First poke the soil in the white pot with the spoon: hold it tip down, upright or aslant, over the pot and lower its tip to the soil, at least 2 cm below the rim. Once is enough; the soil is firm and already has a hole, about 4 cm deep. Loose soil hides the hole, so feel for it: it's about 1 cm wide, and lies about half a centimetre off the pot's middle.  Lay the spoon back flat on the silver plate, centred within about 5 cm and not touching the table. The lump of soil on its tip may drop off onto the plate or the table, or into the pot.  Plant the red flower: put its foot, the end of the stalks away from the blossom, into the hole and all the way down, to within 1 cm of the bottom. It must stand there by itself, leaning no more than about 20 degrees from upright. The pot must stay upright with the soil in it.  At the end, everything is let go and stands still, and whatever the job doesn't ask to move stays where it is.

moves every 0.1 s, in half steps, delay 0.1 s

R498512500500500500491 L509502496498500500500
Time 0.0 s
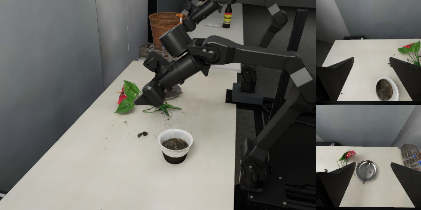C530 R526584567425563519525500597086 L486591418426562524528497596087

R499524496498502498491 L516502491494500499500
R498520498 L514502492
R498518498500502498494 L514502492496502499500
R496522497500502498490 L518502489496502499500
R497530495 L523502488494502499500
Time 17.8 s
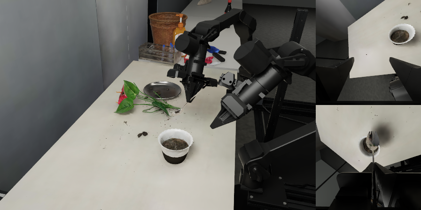C530 R530615448481585451585539535003 L537598393434575495541541582086

R501498470494502499497
R501496482
R499500482
R500502476498500500497
R501502470496502497497
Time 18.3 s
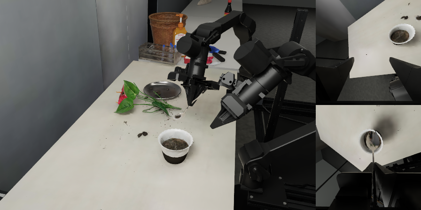C530 R530616442481584449585540534003 L537598393434575495541541582086

R501504470496502497497
R499502469494502499497
R501502470
R500502478
R502506480496500497497
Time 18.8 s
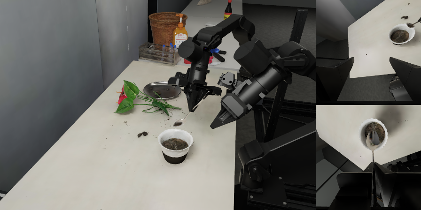C530 R531617435482583447586539531003 L537598393434575495541541582086

R499510484
R497516483496502497497
R497512485
R497512485496502499497
R498512487
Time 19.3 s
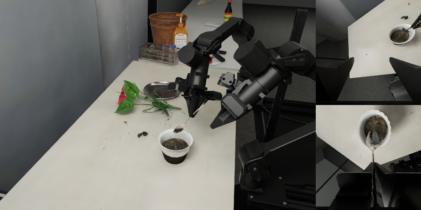C530 R530620431482582445587539529003 L537598393434575495541541582086

R499508492
R499508494
R498512498
R499510496498500500497
R498510498
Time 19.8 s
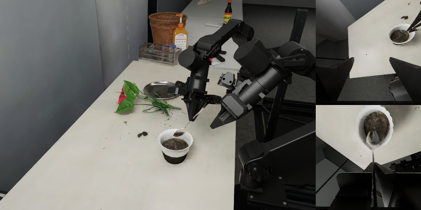C530 R530622430482581444587539529003 L537598393434575495541541582086

R499510496
R499510496
R499510496498502500497
R498508498
R498508498
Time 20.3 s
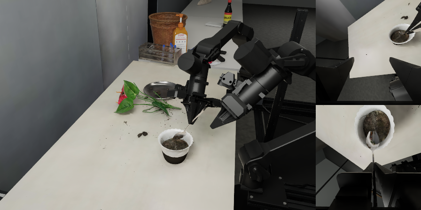C530 R530625429482580444588539527003 L537598393434575495541541582086

R498506498
R498506498498500498497
R498510498
R499510496
R499508496
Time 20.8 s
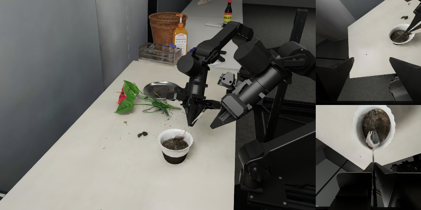C530 R529626428482580443588539527003 L537598393434575495541541582086

R500506500
hold
hold
hold
hold
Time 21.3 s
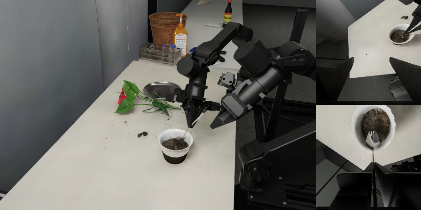C530 R529627428483580443588538527003 L537598393434575495541541582086

R500504500
R498506500
R498508500
R498508500
R500508498
R500508500
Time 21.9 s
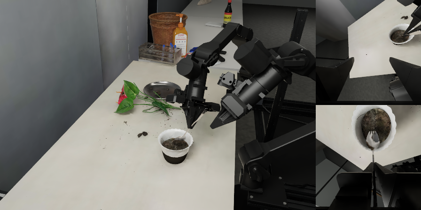C530 R529628428482580443588539527003 L537598393434575495541541582086

R498510500
R498510500
R498506502
R500508500
R500508500
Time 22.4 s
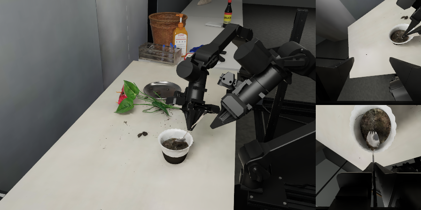C530 R529630428482580443588538527003 L537598393434575495541541582086

R498506500
R498508500
R498510500
R500508500
R500504502
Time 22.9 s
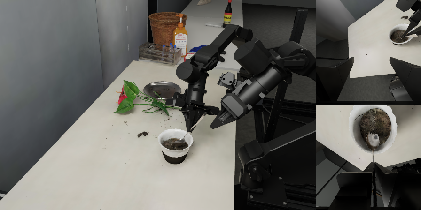C530 R529632428482580443588539527003 L537598393434575495541541582086

hold
hold
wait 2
R502492500
R501482504
R505460507502498502497
